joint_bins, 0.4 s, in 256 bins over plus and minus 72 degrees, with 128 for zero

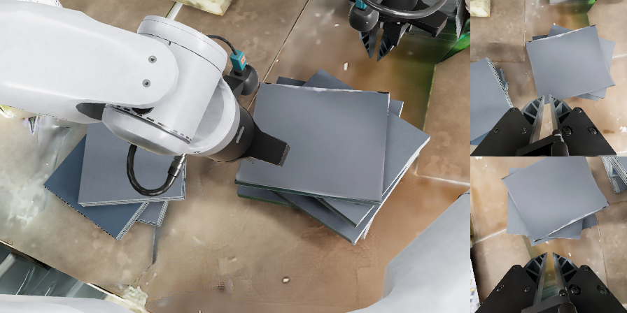R joints 8 -43 -20 -73 13 -32 81, 451 -256 138, -14 10 -99, 56 83 0, 8. L joints -3 -78 10 -112 -161 10 76, 302 -93 138, 24 -11 -96, -39 -92 1, 9. Camera 19 -199 737, 42 18 -89, 8 -98 -16

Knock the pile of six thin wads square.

133 121 117 128 121 118 116 16 129 108 129 136 121 117 130 16
